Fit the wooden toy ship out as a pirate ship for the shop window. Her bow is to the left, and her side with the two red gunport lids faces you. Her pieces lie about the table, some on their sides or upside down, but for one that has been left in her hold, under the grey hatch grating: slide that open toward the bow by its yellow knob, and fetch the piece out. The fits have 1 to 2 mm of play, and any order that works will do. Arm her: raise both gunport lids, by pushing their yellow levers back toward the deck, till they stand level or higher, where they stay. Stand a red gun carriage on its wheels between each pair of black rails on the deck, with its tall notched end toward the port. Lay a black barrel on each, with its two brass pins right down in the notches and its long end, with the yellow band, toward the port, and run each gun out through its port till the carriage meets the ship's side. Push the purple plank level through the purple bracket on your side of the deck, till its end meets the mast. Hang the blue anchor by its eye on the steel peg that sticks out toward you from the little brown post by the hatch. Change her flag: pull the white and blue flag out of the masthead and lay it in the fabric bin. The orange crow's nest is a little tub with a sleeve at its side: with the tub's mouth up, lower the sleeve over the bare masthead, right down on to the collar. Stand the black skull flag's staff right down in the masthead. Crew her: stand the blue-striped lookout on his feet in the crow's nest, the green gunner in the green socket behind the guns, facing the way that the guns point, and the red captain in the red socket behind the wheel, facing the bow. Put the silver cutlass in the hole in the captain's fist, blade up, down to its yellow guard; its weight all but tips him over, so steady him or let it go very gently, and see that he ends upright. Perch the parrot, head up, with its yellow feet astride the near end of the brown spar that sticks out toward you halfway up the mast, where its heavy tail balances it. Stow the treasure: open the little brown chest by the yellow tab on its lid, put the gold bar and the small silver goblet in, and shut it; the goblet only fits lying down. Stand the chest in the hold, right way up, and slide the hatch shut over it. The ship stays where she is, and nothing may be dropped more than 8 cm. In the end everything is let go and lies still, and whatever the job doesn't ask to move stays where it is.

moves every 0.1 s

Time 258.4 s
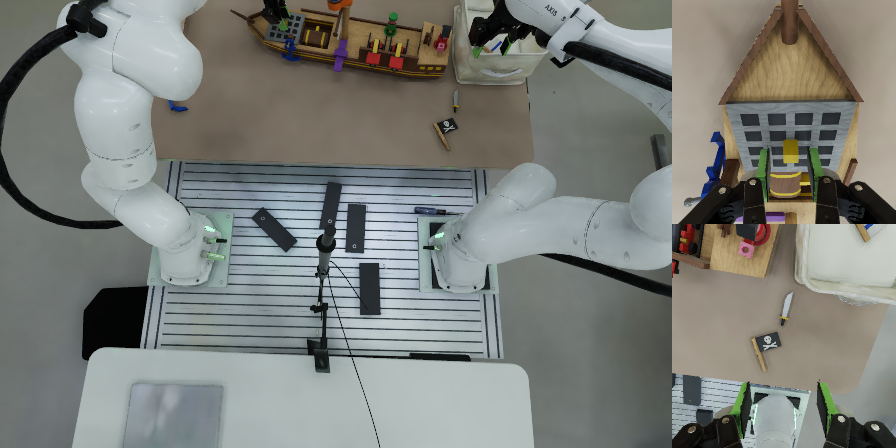C575 R596687407500600501599500513063e633623295 L469732469525597495522500598037e419632363

L502507501
L501503500
L500502501
hold
hold
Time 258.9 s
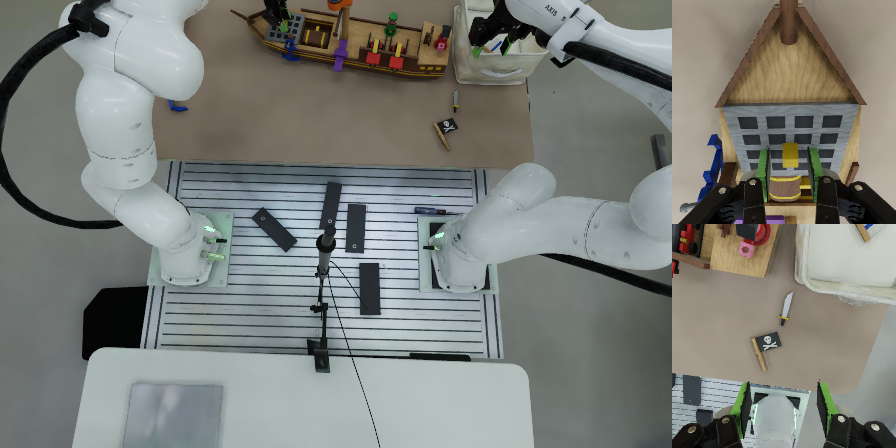C575 R596687407500600501599500513063e633623295 L469733469525597495522500598037e420632363

L500501500500500499464
L501501500500500499464
L500501500500500500467
L501500501501500500476
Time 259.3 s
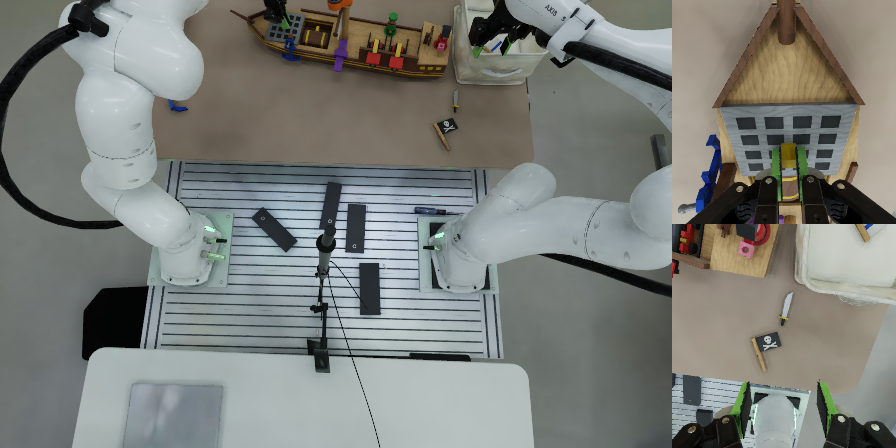C575 R596687407500600501599500513063e633623295 L469733469526597495522499598015e420632363

L515500497500500500485
L529500494500500500485
L526500494500500500485
L522500495
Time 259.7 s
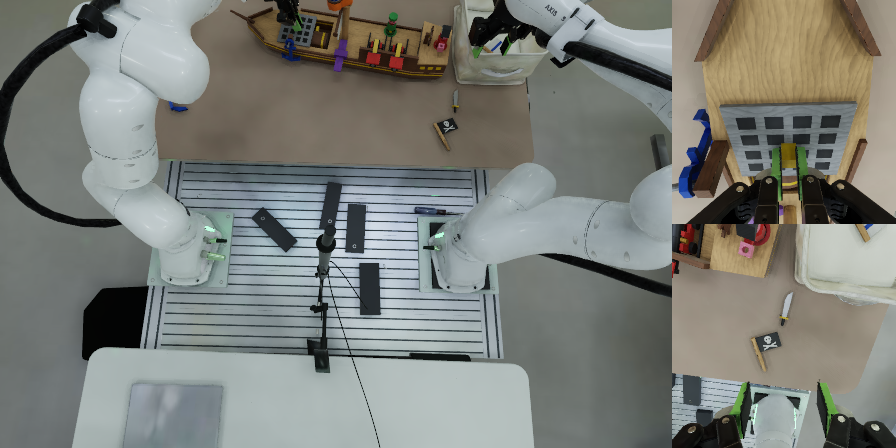C575 R596687407500600501599500513063e633623295 L478733467526596495522499598015e422633363

L518500496
L525500495
L516500496
L509500498
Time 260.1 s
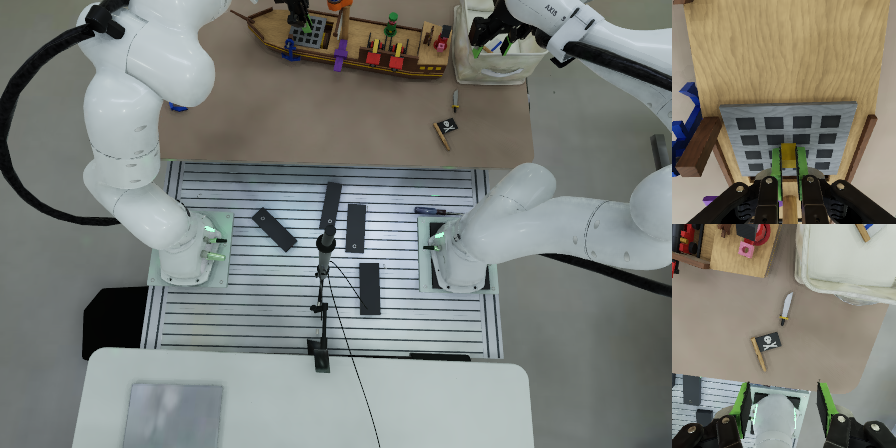C575 R596687407500600501599500513063e633623295 L485733466526596495522499598015e424634363

L508500498
L512500497
L512500497
L509500498
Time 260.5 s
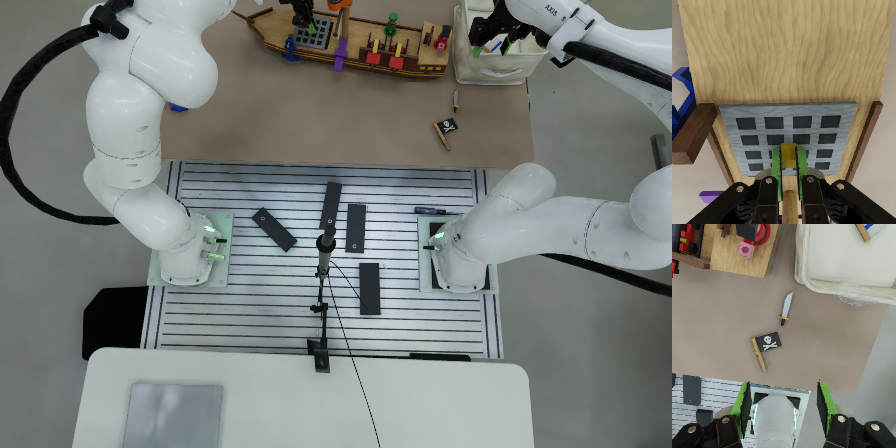C575 R596687407500600501599500513063e633623295 L489733465526596495522499598015e426634363

L507500498
L508500498
L508500498
L507500498
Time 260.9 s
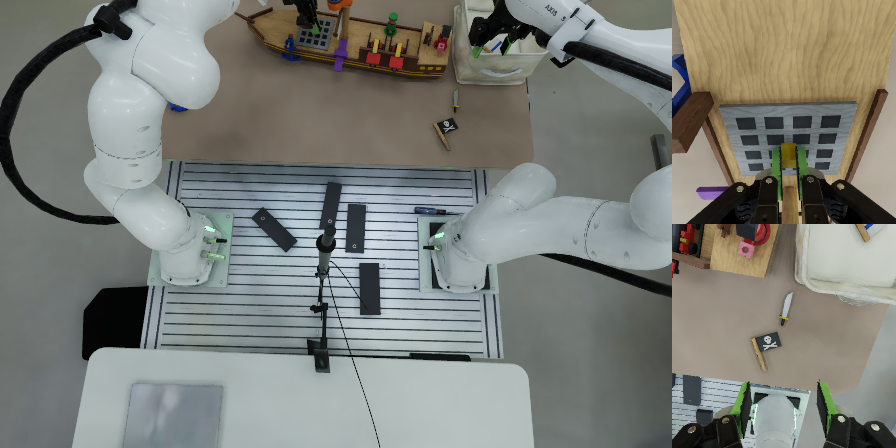C575 R596687407500600501599500513063e633623295 L492733465526596495522499598015e426635363

L504500499
hold
hold
hold
R497510494499499500474 L501500499500500501515
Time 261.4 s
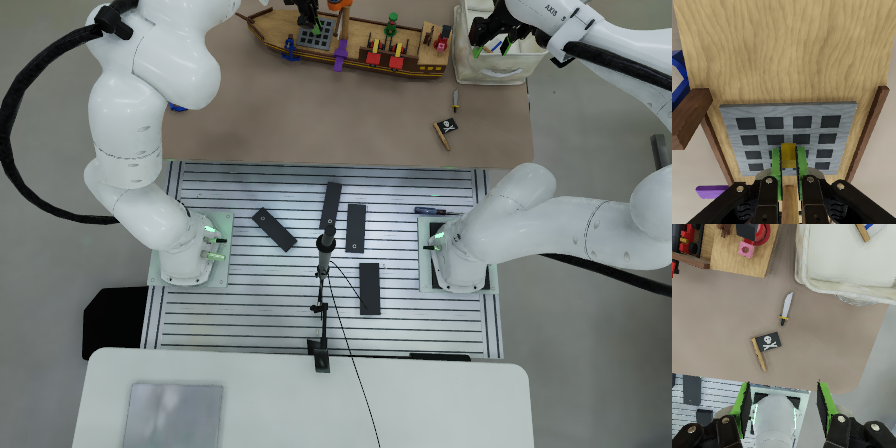C575 R596688407500600500599499513061e633623295 L492733464526596495522499598015e427635363

R494519488498497500474 L501500499500500501516
R487536478496495499477 L501500499500500500515
R484544472496493498487 L499500501500499500508
R483551468495492498500 L496488502
